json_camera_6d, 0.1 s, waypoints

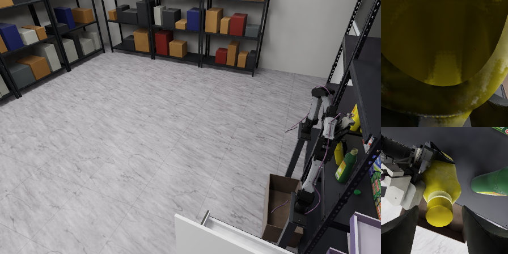R 947 74 1567, 76 48 44, 5 63 -77, 56. L 1023 198 1659, -26 81 -52, -82 10 56, 54. Camera 1267, 0 -79 -61
{"right": {"position": [0.947, 0.074, 1.567], "rotation": [0.647, -0.610, -0.457, 0.048, 0.631, -0.774], "gripper": 0.056}, "left": {"position": [1.023, 0.198, 1.659], "rotation": [-0.508, -0.576, -0.641, -0.821, 0.097, 0.563], "gripper": 0.054}}

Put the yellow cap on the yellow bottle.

{"right": {"position": [0.932, 0.068, 1.536], "rotation": [0.623, -0.616, -0.482, 0.041, 0.641, -0.767], "gripper": 0.056}, "left": {"position": [1.023, 0.198, 1.659], "rotation": [-0.504, -0.583, -0.637, -0.820, 0.093, 0.564], "gripper": 0.016}}
